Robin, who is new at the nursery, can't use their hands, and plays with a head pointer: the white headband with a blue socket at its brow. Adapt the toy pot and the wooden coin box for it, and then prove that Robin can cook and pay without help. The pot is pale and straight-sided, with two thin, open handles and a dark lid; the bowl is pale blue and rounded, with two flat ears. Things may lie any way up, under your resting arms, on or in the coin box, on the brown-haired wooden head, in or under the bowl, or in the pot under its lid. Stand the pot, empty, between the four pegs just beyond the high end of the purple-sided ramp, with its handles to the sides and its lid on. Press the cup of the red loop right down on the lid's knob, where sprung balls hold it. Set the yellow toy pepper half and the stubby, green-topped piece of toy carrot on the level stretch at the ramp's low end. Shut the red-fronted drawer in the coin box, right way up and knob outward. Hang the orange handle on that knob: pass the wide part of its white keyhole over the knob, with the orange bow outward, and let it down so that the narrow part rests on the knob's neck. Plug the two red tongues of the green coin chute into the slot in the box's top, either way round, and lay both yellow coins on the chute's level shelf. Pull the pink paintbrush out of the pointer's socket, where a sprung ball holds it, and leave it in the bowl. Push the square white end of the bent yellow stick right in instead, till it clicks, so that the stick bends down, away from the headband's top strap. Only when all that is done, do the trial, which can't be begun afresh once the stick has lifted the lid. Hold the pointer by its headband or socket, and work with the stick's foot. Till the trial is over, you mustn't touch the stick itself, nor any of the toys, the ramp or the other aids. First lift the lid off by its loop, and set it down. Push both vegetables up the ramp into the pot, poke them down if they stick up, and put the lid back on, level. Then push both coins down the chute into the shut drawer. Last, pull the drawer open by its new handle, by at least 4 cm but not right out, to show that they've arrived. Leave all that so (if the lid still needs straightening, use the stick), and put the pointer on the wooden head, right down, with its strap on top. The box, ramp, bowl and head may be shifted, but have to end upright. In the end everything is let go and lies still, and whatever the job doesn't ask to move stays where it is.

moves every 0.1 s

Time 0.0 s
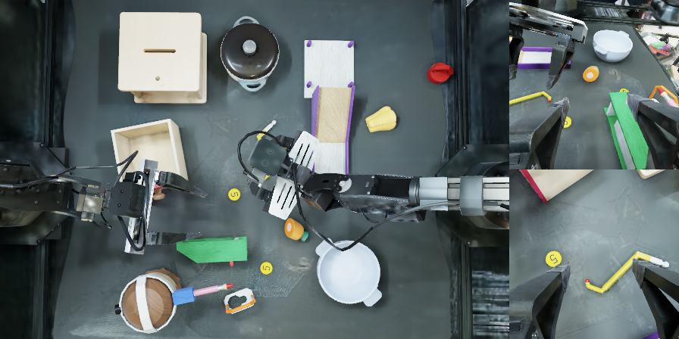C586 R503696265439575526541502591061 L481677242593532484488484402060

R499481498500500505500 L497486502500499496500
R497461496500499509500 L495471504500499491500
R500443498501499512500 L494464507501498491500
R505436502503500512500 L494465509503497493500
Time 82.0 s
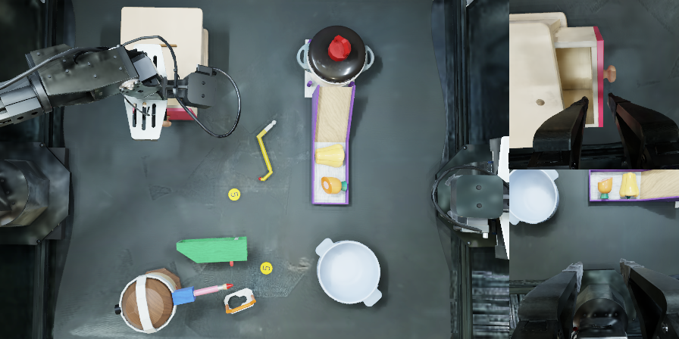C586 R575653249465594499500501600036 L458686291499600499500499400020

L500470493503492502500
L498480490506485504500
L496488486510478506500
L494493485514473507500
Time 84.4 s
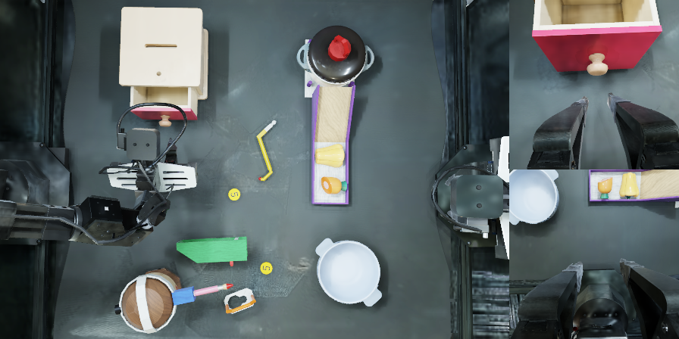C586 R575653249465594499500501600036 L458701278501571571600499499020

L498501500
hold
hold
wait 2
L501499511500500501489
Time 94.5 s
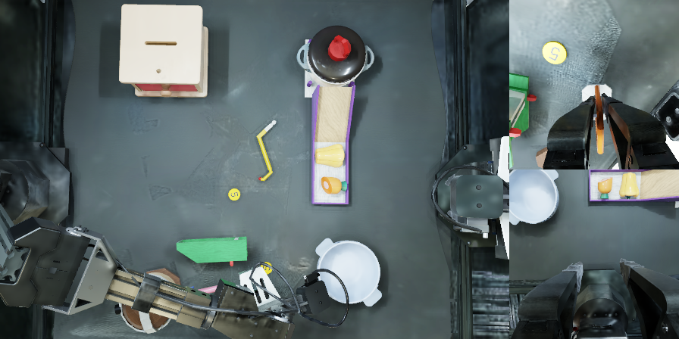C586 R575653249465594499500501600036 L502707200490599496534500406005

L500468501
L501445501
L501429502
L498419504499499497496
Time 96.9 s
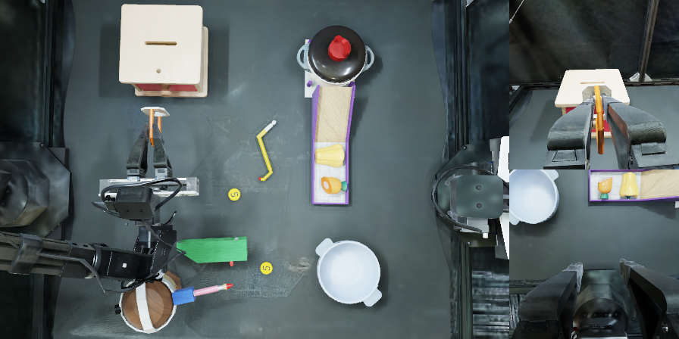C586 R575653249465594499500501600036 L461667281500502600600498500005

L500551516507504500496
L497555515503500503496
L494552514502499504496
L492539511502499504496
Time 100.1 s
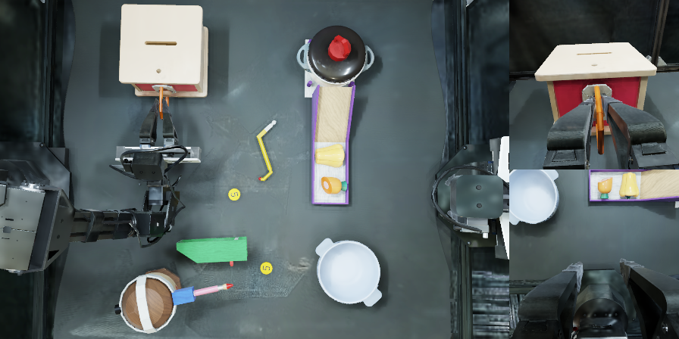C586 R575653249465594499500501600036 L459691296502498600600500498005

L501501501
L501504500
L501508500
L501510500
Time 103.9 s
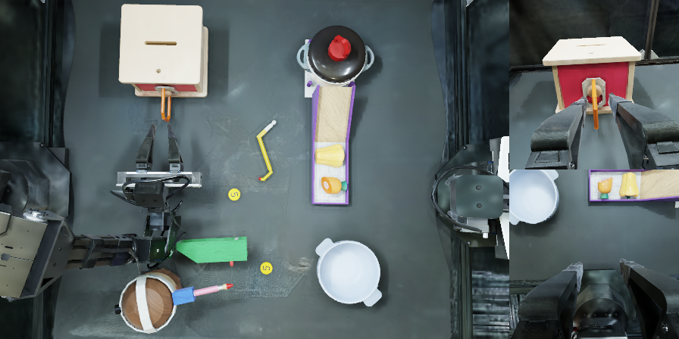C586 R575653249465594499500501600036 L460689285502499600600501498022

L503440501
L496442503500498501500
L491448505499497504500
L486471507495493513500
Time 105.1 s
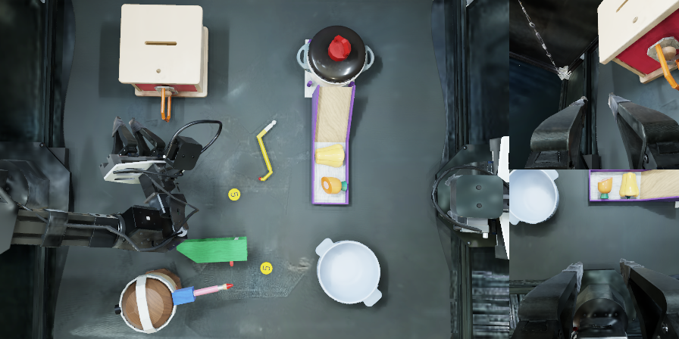C586 R575653249465594499500501600036 L444683285457529586556583500022

L486526488467493529500
L489525485464495526500
L491524484463496524500
L495522481461498521500
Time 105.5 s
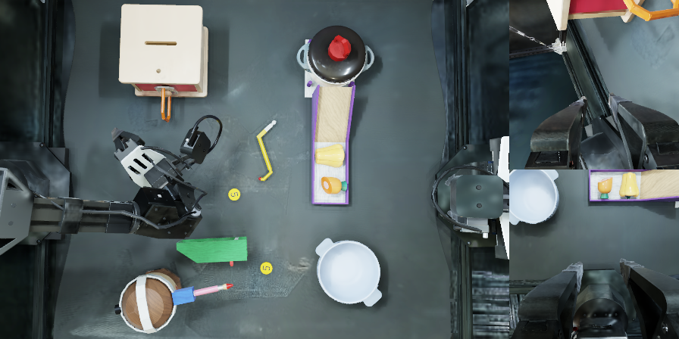C586 R575653249465594499500501600036 L440691279439545565524589461022

L498521479460499519500
L501520477458500516500
L503520476457502514500
L507518475456503510500
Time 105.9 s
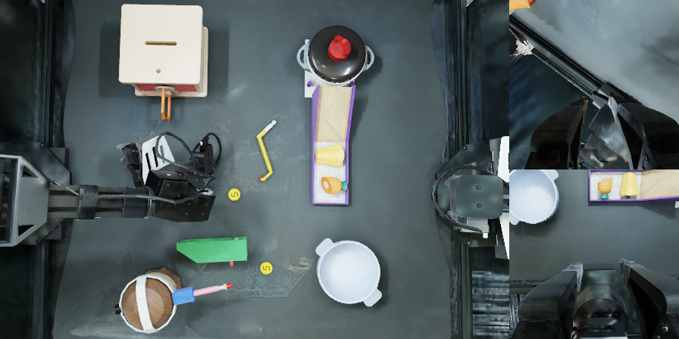C586 R575653249465594499500501600036 L439698270428558538503558419022

L509516474456504507500
L513514473456505502500
L516512473455506499500
L521509473455507496500
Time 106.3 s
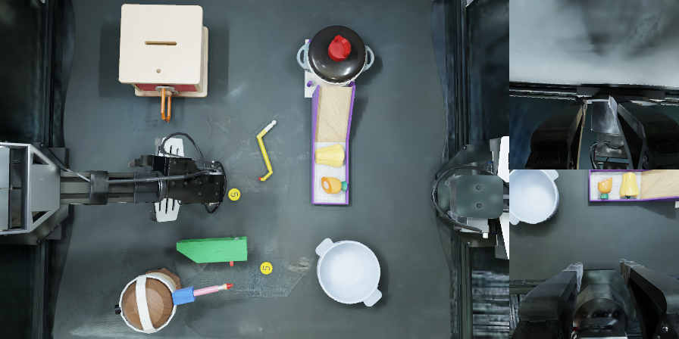C586 R575653249465594499500501600036 L442703260426567508492504400022

L523508474456507493500
L527505475457508489500
L529503475457509486500
L533501477458509482500
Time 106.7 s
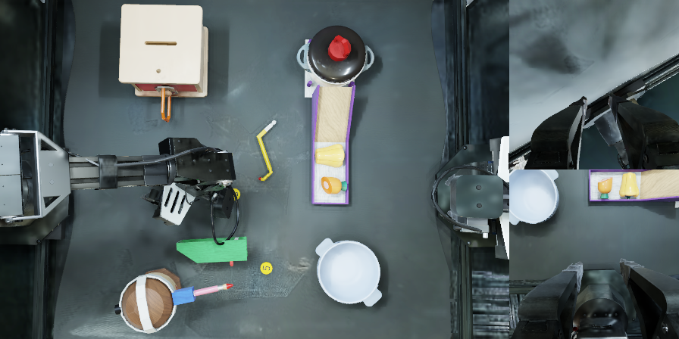C586 R575653249465594499500501600036 L450705251433571478477452416022

L535498479459509480500
L538495482461509476500
L540493484462509473500
L543490486464509470500
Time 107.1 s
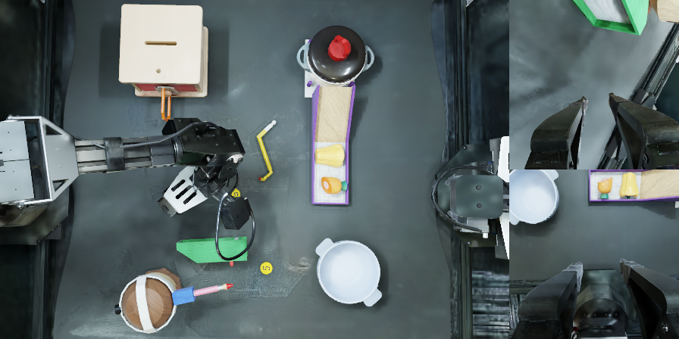C586 R575653249465594499500501600036 L462703244447569451449428453022

L544488489466508468500
L545485492469507465500
L547482495471507463500
L547479499474506461500
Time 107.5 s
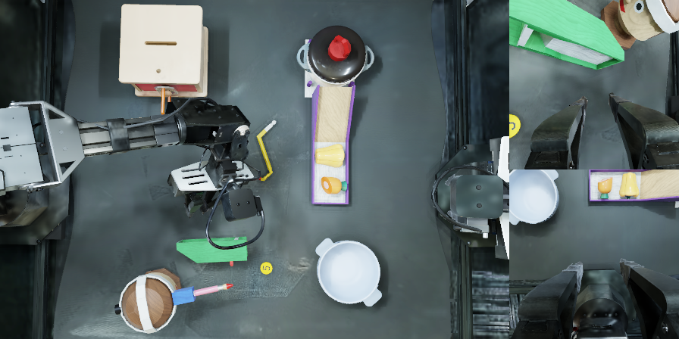C586 R575653249465594499500501600036 L475699241467563430417445489022

L547478501476505460500
L544479504480503462500
L541481505483502464500
L532492501488500472500
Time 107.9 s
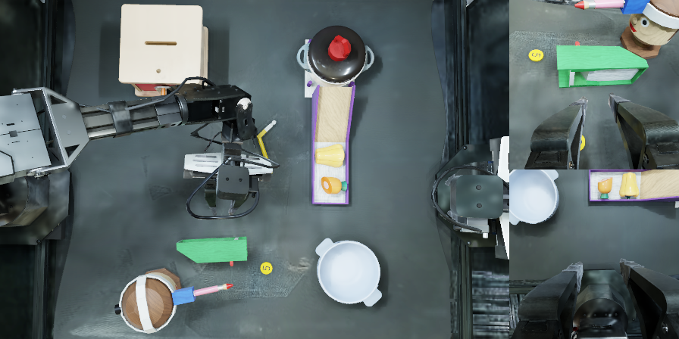C586 R575653249465594499500501600036 L488694241488554416401485505022

L525502497492499480500
L515513492496499489500
L509518491498498495500
L504517487
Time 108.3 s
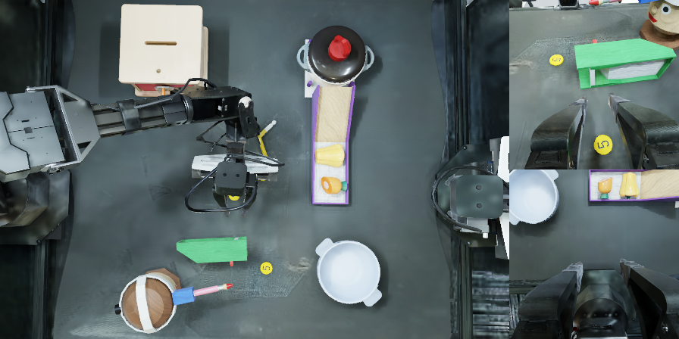C586 R575653249465594499500501600036 L493699240495551414400499505022

L501513482
L501506485
L501502492
L501499496
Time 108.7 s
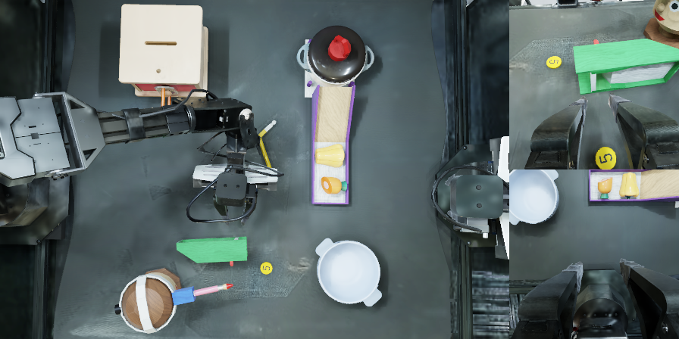C586 R575653249465594499500501600036 L493701236495551414400499505022

L501499498
L501498497
L502498498
L501498498
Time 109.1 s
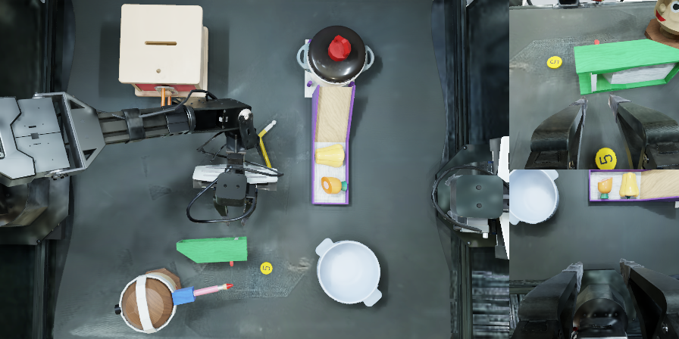C586 R575653249465594499500501600036 L493702236496550414400499504022

L501498499
L500498500
hold
L501498500
hold
hold
L501498500
hold
L501498500
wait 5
L500505489
L500512479
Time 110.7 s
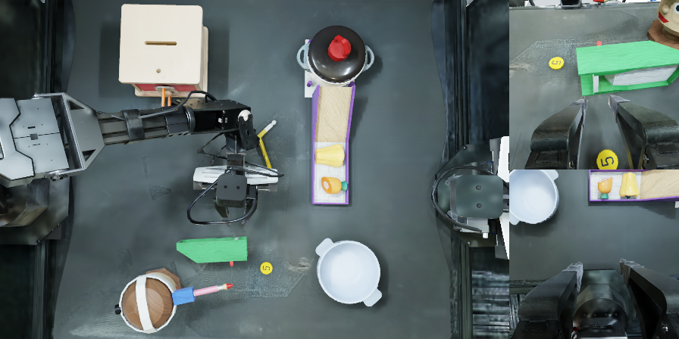C586 R575653249465594499500501600036 L493702234497550414400499503022

L498515474
L497516475
L497514482
L498513486
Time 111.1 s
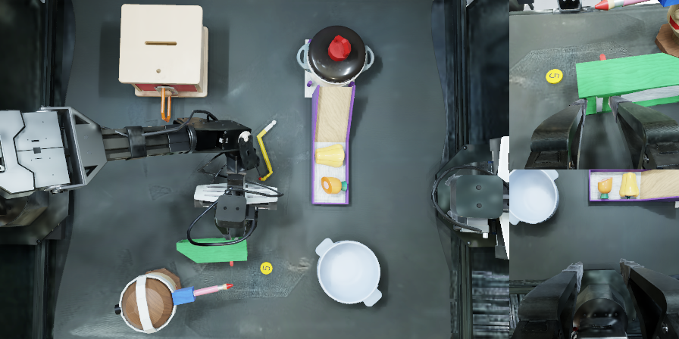C586 R575653249465594499500501600036 L493704227497551414400501504022

L497512492
L496511496
L497509499
L497509499
L496508499
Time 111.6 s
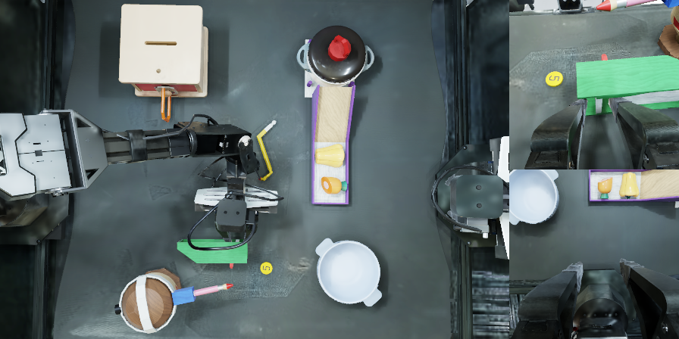C586 R575653249465594499500501600036 L494705225497551414400501503022

L496508498
L497506499
L498504500
L499502500
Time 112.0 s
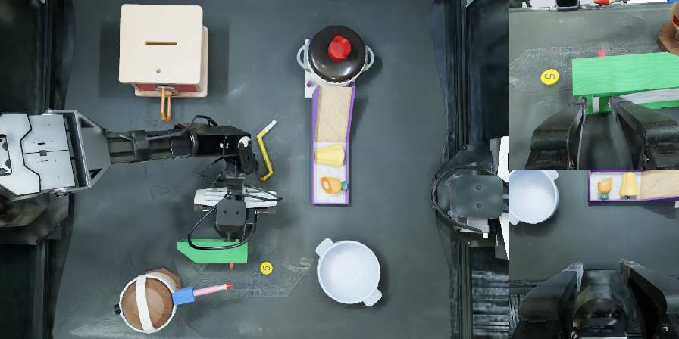C586 R575653249465594499500501600036 L493707225497550414400499504022

hold
hold
hold
L500500500500500499478
L500500500500500500478
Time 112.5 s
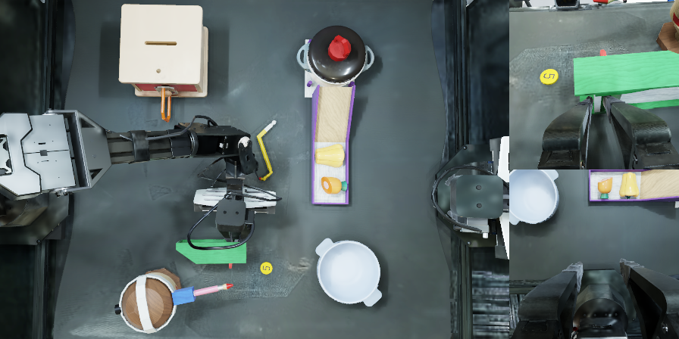C586 R575653249465594499500501600036 L493707225497550414400500504009

L500500500500500500491
L500500500500501500494
L500500500500500500495
L500500500500500500495
L500486500
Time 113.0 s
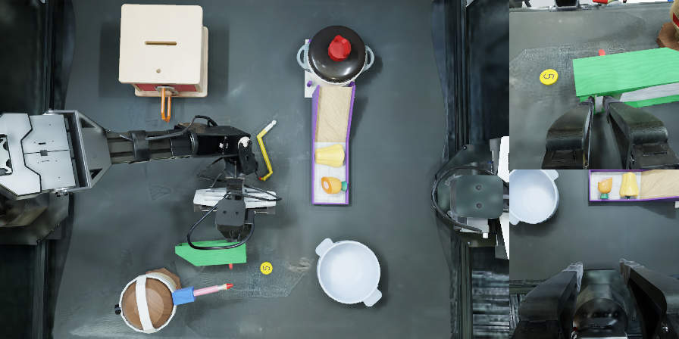C586 R575653249465594499500501600036 L492707225496550414400499504007

L500473501
L502464505501500501495
L503462510501500501495
L504458524505501505495
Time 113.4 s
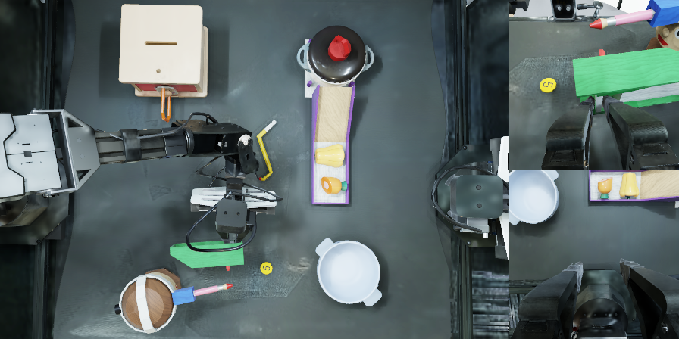C586 R575653249465594499500501600036 L491699226492551414400493505007

L504454537508501509495
L502448553513499512495
L499446563517497515495
L493447566521494516495
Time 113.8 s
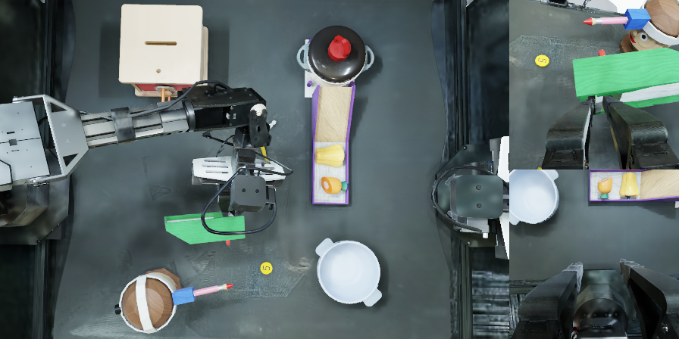C586 R575653249465594499500501600036 L490685242481561423404471501007

L490446567523492516495
L486446566525489516495
L483446564526486516495
L481456566527481516495
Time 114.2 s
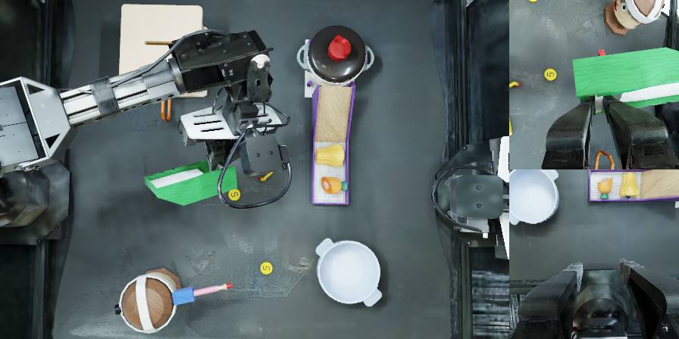C586 R575653249465594499500501600036 L485670264472576441416451476007

L479466567528478517495
L477484571530475517495
L476497575532472517495
L473503576533471517495
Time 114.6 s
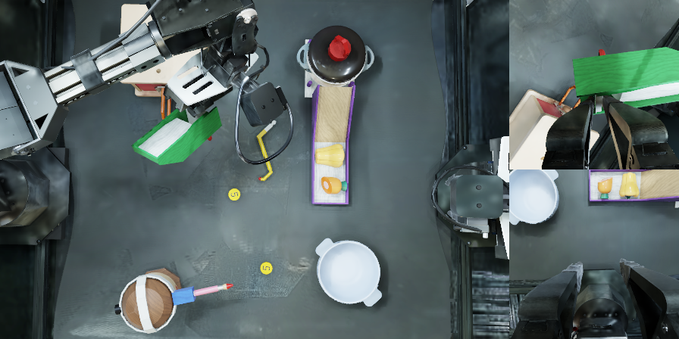C586 R575653249465594499500501600036 L477667287467586462443449435007

L470504577534470518495
L467502575534470517495
L464500573533470517495
L468497562529475513495
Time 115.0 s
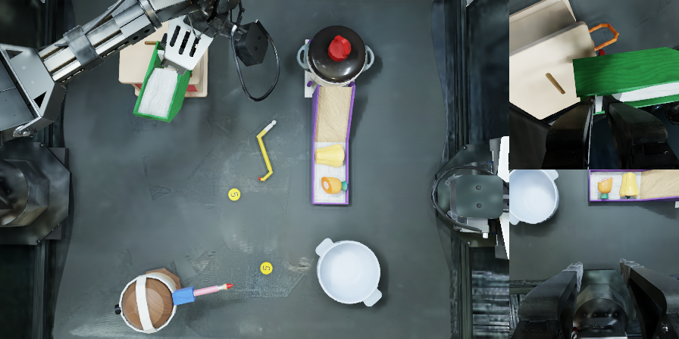C586 R575653249465594499500501600036 L465669310456588483481472406007

L471497553525479511495
L481501536517487506495
L490505523511492503495
L495515513506496501495
